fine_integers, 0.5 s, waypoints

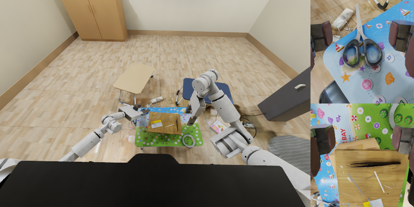R 500 -289 175, 0 0 -100, -100 7 0, 101. L 669 104 54, 63 -48 -61, -62 -79 -2, 101. Base. Camera 65 -3 962, 59 0 -80, 2 -100 2
50022,-28874,17490,21397,-22961,-27,10100,66870,10384,5442,24504,-8616,12148,10128,0,0,0

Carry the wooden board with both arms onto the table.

50020,-28868,17482,21394,-22954,-26,10100,63922,10270,16765,24471,-15520,7043,10136,17,-6,4
